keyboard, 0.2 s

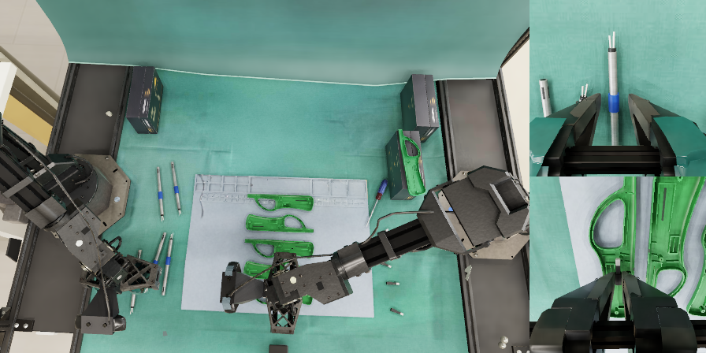R 37 864 41, 1 100 0, 6 0 100, 5. L -292 877 58, 0 98 -18, -100 0 3, 25. Camera 890, 0 94 33, 100 0 0

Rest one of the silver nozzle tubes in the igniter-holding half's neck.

R> x5 L> x4
